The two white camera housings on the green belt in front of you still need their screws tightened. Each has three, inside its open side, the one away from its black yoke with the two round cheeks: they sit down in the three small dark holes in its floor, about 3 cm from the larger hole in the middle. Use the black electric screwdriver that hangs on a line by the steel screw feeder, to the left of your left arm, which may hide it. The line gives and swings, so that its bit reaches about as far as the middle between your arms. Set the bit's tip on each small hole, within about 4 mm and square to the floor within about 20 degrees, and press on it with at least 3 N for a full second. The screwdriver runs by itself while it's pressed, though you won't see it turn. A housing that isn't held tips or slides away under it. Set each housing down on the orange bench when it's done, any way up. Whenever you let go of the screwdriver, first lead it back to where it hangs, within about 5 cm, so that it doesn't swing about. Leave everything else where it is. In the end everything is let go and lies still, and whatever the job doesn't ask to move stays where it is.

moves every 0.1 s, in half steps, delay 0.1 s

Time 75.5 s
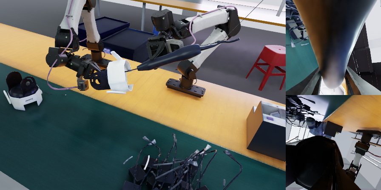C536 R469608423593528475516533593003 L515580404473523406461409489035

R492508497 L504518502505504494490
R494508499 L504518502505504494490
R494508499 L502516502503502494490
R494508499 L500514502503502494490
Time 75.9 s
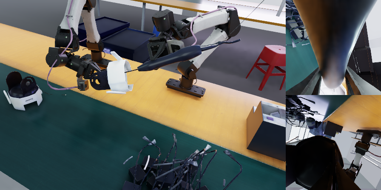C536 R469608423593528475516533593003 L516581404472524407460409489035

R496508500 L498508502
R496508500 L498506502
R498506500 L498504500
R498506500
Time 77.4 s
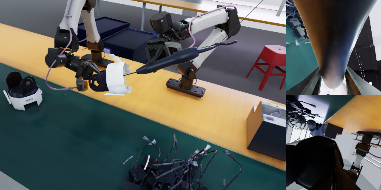C536 R468609423592530474517531594003 L515584405472526408457411488035

R502496502 L498486500497498506490
R502496502 L498488500497498506490
R502496502 L498486500497498506490
L498488500497498506490
L502484500497498506490
L508482499497498506490
L508482497497498506490
L506486497
L506486499
L506486499
L506486497
L506486497
L504488496
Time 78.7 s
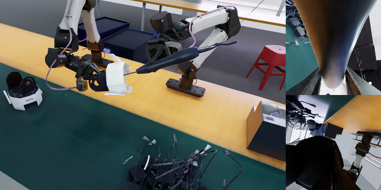C536 R468609423592530474517532593003 L515584405471526408457410488035

L504488496
L502490498
L502490498
L502490498
L502490498
L502490498
L502492498
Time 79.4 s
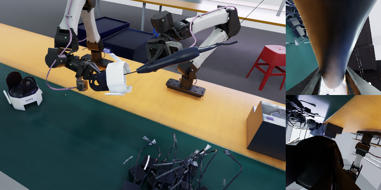C536 R468609423592529474517532593003 L515583405471526408458410488035

L502496498
L502498498
L502498498
hold
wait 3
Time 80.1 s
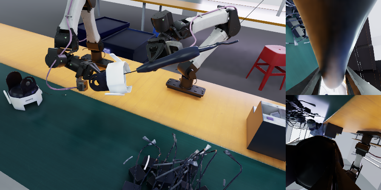C536 R468609423592529474517532593003 L515583405471526408458410488035

hold
hold
hold
hold
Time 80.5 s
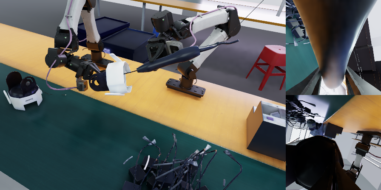C536 R468609423592529474517532593003 L515582404472525407459410488035

hold
L494504499
L488504501
L488506501
L488506501
L490504503
L490506503
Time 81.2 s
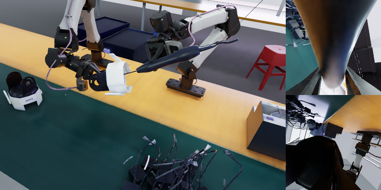C536 R468609423592529474517532593003 L515582404474524407459410488035

L489506505
L489506505
L491506505
L494506503
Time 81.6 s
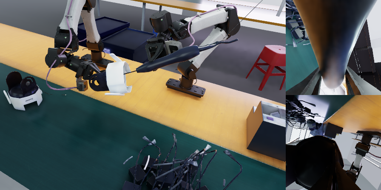C536 R468609423592529474517532593003 L515582404474524407459410488035

L494506503
L494506503
L494506503
L496504504
L496504504
L496504502
L493506505
L491508509
L491508507
L493508505
L496506502
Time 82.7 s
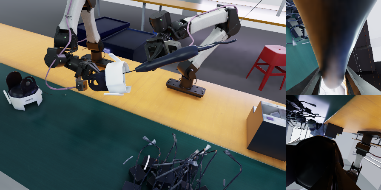C536 R467609423592529473517531593003 L514582405473524407459409488035

L498506502
L498506502
L498506502
L496506502
L496506502
L488510503
L482510504
L478510504
L480508504
R504498498 L478508504
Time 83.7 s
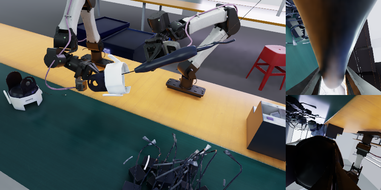C536 R467610423591530473518530594003 L513583405474524407459410488035

R508496499 L475506506
R508496501 L469508507
R508494501 L467508507502506502490
R510492501494496497498 L469506507502508502490
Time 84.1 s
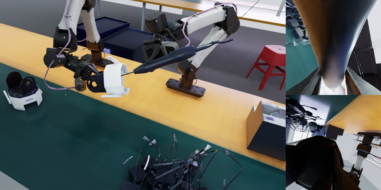C536 R466610422591531472519530594003 L512584405476524406458410488035

R512492501494494497498 L473504508502510504490
R514490503494494495498 L475504508502510504490
R514490503494494495498 L475502510502512504490
R514490503494494495498 L475502510502512504490
R514490503494494495498 L475502510502512504490
R514490503494494495498 L475502510502512504490
R514490503494494495498 L475504510502512504490
R512490503494494497498 L475504510502512504490
R512490503494494497498 L475504510502512504490
R512490503494494497498 L475504510502512504490
R512490503494494495498 L475504510502512504490
R512490503494494495498 L475504508502512504490
R512490503494494497498 L475504510502512504490
R512490503494494497498 L473504510502512504490
R512490503494494495498 L473504510502512504490
R512490503494494495498 L475504510502512504490
R512490503494494497498 L475502510502512504490
R512490503494494497498 L475502510502512504490
R512490503494494495498 L475504510502512504490
R512490503494494495498 L475504510502512504490
R512490503494494497498 L501494506502512504490
R512490503494494497498 L528486501502512504490
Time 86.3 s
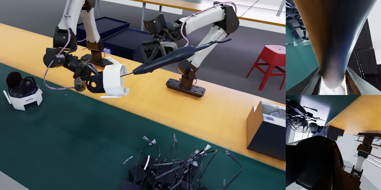C536 R466610422590532471519529594003 L512584404477524406458410487035

R512490503494494495498 L552482499504512502490
R506494501 L571482495502510500490
R492498495 L555500509503506494490
R481504490502508504498 L534520523503502488490
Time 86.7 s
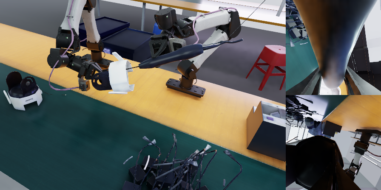C536 R470608424593527476515532594003 L518578404470522407464407490035

R483506492502508504498 L519534534503498484490
R485506493502506504498 L517538538503496484490
R486508495504506504498 L525536536503490486490
R490510497506504505498 L533534531501486486490
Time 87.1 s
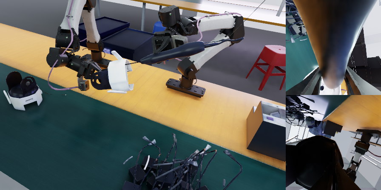C536 R469608423593527475515533593003 L518578411465522409464407491035

R494510497506504505498 L535528515499484488490
R498508498504502504498 L532522501499484490490
R498506498 L527518492497484490490
R498504500 L521514490497484492490
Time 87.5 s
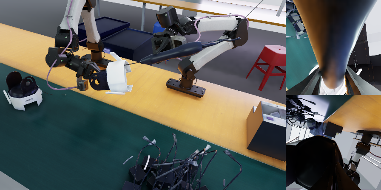C536 R468609423592528474516533593003 L519580415465525410462408490035

L515514491497486494490
L511512491497486494490
L509510491494486495490
L509508491494488495490
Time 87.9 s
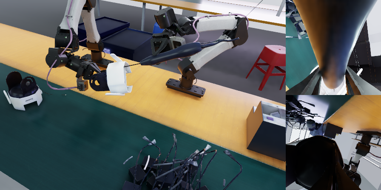C536 R468609423592530474516531594003 L518582415466526409460409489035

L509506491494488495490
L509504491494488497490
L507506493494490497490
L507504493494490497490
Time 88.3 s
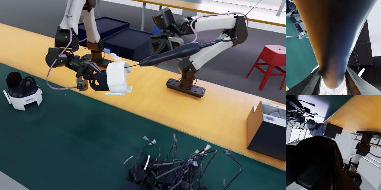C536 R468609423592530474516532593003 L517582415467526409460409489035

L507504493496490498490
L505506490496490498490
L505504490496490498490
L507502493494490497490
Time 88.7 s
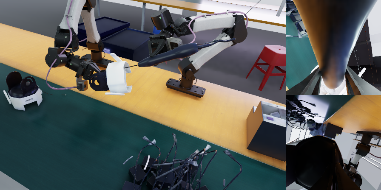C536 R468609423592530474516532593003 L516583415468526409460409488035

L509500493494490497490
R504500500 L511498493494492499490
R504500500 L511498493496492500490
L511498493496492500490
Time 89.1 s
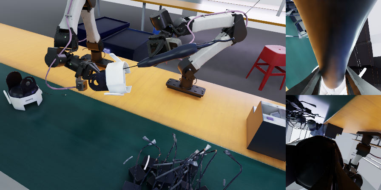C536 R468609423592530473517532593003 L516583415468526409459409489035

L511498493496492500490
L511498493496492500490
L511498493496492500490
L511500493496492500490
L511500495496494498490
L509502495
